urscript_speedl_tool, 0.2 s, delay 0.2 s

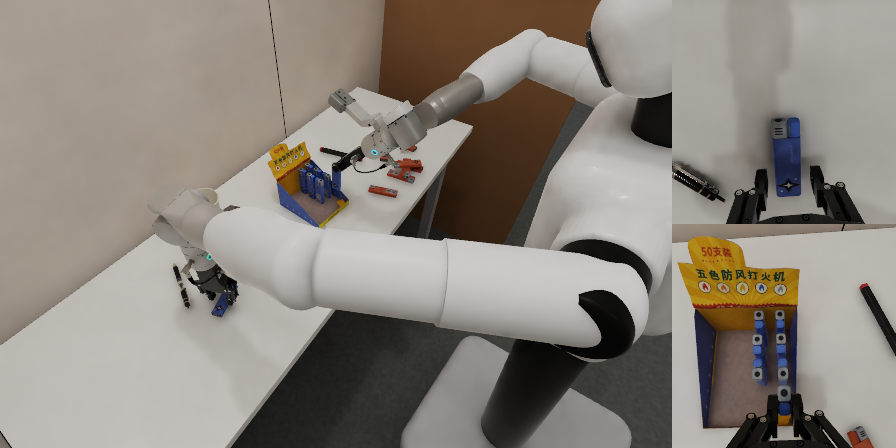R -2 617 764, -52 74 43, 64 1 77, 12. L -261 722 441, 0 100 0, 96 0 -26, 39. Camera 750, -1 74 67, 100 1 0

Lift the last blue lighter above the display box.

speedl(in_tool([-0.047, 0.001, 0.061, 0.00, 0.00, 0.00]), a=5) # right
rq_move(255) # right
speedl(in_tool([0.001, 0.000, 0.011, 0.01, 0.02, 0.03]), a=5) # left
rq_move(255) # left
